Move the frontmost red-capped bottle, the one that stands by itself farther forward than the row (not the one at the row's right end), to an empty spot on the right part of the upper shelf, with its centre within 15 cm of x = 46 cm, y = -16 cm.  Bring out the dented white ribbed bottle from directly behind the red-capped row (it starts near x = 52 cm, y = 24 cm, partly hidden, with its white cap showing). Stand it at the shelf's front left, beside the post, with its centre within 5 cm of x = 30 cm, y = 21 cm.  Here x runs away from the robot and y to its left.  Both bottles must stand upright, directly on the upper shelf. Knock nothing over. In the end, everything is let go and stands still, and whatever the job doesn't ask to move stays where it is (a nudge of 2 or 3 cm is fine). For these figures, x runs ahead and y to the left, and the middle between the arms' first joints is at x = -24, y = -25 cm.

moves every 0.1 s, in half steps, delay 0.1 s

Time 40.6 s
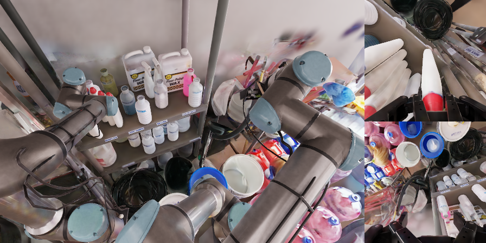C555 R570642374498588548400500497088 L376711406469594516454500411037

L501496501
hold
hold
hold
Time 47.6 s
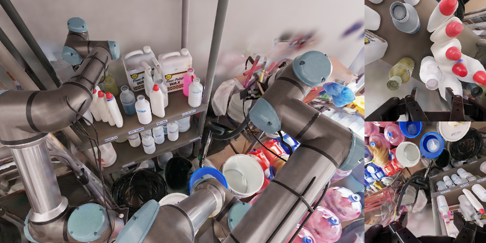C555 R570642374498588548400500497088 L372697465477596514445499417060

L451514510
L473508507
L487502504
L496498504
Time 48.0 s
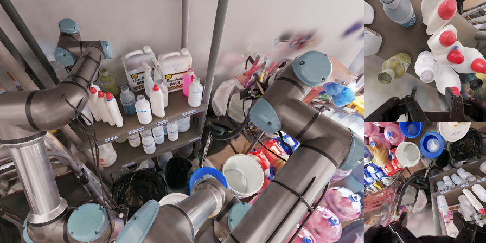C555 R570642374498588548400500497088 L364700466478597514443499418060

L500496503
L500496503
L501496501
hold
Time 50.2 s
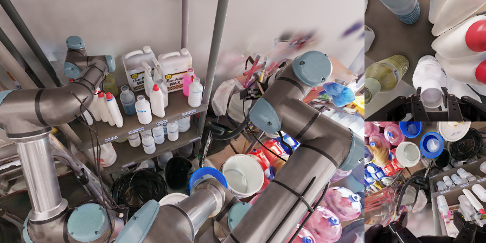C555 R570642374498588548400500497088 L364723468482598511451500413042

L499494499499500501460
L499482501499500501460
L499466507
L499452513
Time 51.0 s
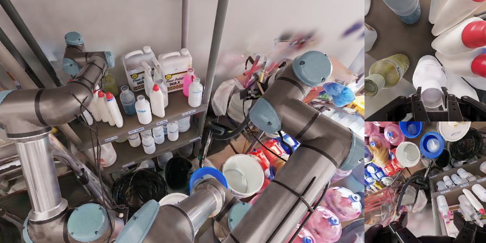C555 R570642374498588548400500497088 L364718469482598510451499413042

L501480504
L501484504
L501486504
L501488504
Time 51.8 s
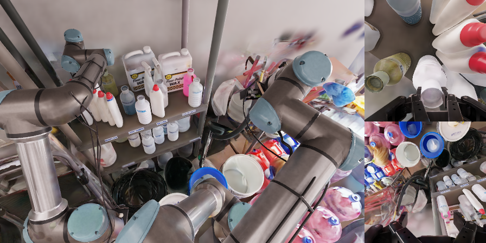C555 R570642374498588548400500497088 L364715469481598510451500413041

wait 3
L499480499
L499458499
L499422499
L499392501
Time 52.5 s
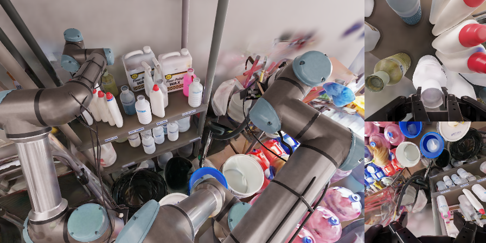C555 R570642374498588548400500497088 L364715469481598510451500413041

L499360501500514500490
L500336500500528500490
L500318500500542500490
L500306500500550500490
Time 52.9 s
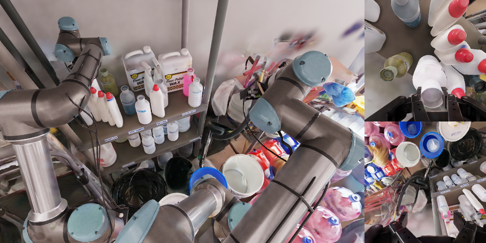C555 R570642374498588548400500497088 L364698470482598511447500415041

L499298499500556500490
L499294499500558500490
L503296483500558500490
L507300467500558500490
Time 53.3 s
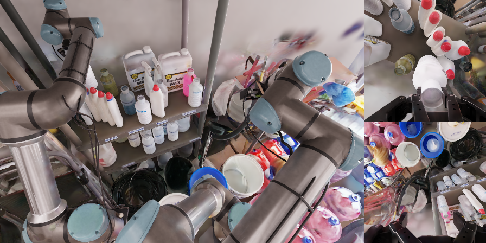C555 R570642374498588548400500497088 L365675470484598515429499429041

L517326426500558500490
L526350391500560500490
L536394356500554500490
L543432332499548499490
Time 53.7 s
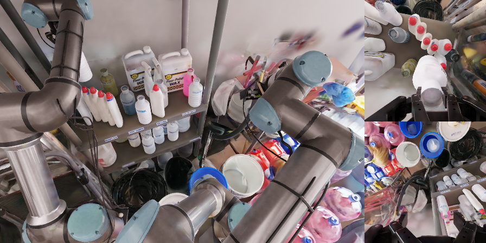C555 R570642374498588548400500497088 L367653463488598518414499449041

L547466316499534499490
L549486309501522499490
L550518310501512499490
L550544313500506500490
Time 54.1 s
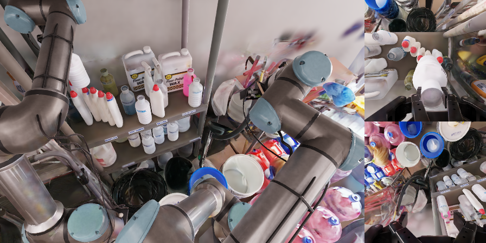C555 R570642374498588548400500497088 L372647442492598519407500463041

L543588340
L536624364
L525658404
L517678432
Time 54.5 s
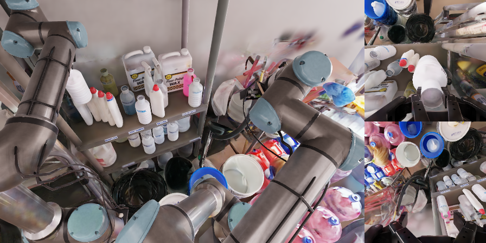C555 R570642374498588548400500497088 L377655422492598520406500465041

L510692459
L506698477
L503702489
L501704493
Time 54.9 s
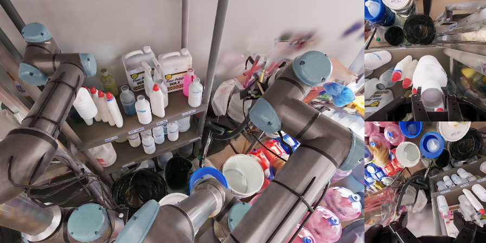C555 R570642374498588548400500497088 L379678416492598520406500465041

L501698496
L500692497
L500672497
L500654497
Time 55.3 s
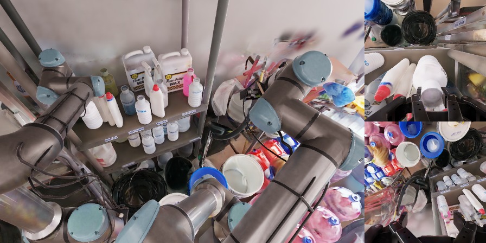C555 R570642374498588548400500497088 L379701415492598520406500465041

L500628497
L500608497
L500580497
L500558500
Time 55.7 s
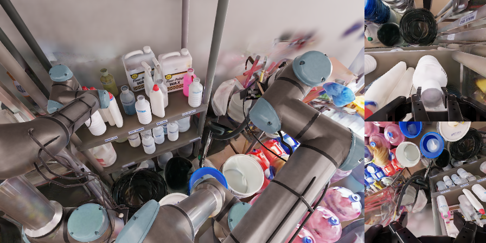C555 R570642374498588548400500497088 L379717415492598520406500465041

L500538500
L500522500
L500514500
L500508500
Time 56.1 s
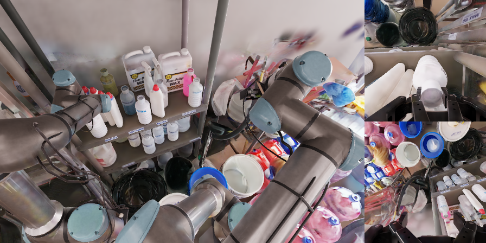C555 R570642374498588548400500497088 L379723415492598520406500465041

L500506500
L500504500
L501504499
L500504497
L500502497499500499532
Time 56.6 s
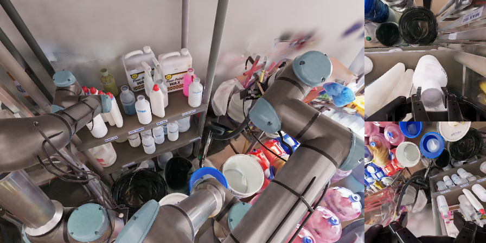C555 R570642374498588548400500497088 L379723415492598520406500465041

L500500497499500499532
L500500497499500499532
L500498497499500499532
L503480494500500500532
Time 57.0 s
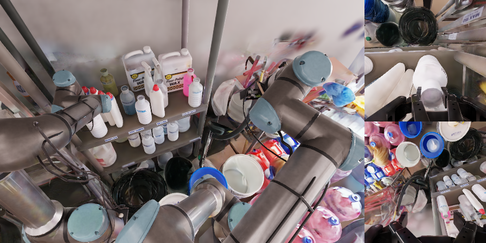C555 R570642374498588548400500497088 L379723415492598520406500465049

L501460493500500500517
L508428483
L514402474
L524382459
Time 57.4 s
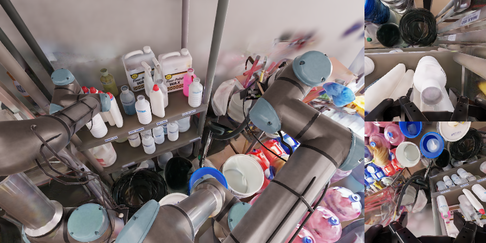C555 R570642374498588548400500497088 L379719414492598519406500465073

L532368445
L535374436
L537384435
L531408443
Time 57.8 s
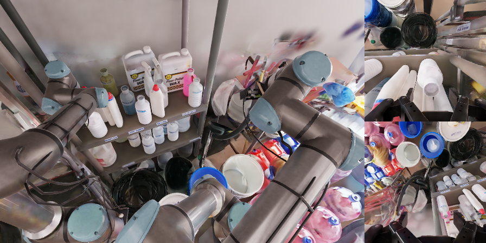C555 R570642374498588548400500497088 L383705408492598519406500465073

L527430453
L518454467
L511472477
L507486487
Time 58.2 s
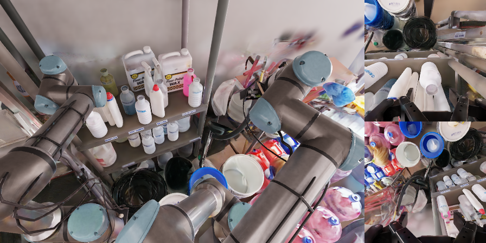C555 R570642374498588548400500497088 L386696403492598520406500465073

L503492492
L501496496
hold
hold
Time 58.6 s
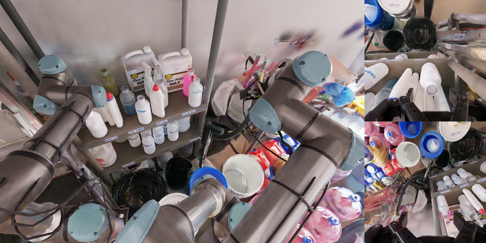C555 R570642374498588548400500497088 L386694402492598520406500465073

hold
hold
hold
hold
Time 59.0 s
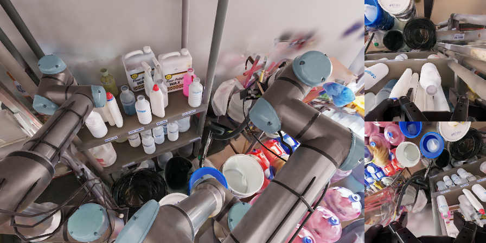C555 R570642374498588548400500497088 L386694401492598520406500465073

hold
hold
hold
hold
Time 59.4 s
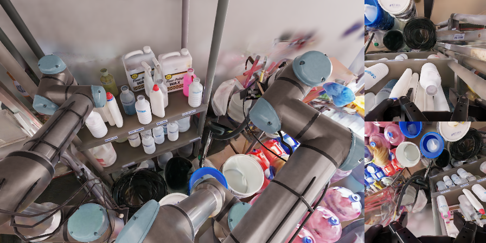C555 R570642374498588548400500497088 L386694401492598520406500465073

hold
hold
hold
hold
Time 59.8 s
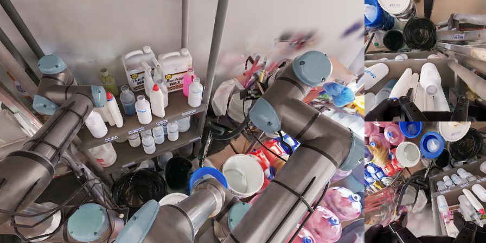C555 R570642374498588548400500497088 L386694401492598520406500465073

done
